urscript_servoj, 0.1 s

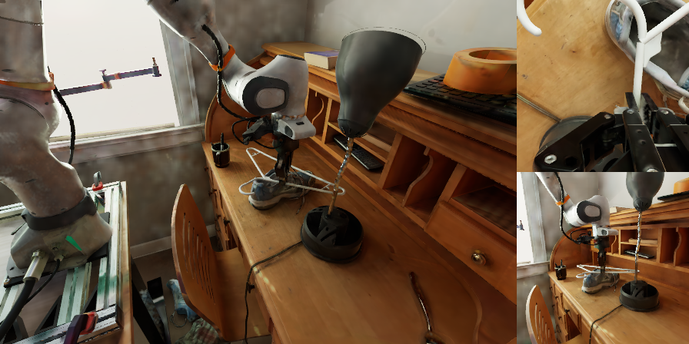R joints -8 20 2 -122 -6 140 41, 562 -78 119, -4 -7 -100, 70 71 -8, 7. Camera 246 -589 563, 34 75 -57, 91 -41 0
servoj([-0.1481, 0.3434, 0.0277, -2.1296, -0.0970, 2.4514, 0.7205])
rq_move(235)

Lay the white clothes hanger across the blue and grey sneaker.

servoj([-0.1481, 0.3434, 0.0274, -2.1296, -0.0991, 2.4514, 0.7205])
rq_move(255)
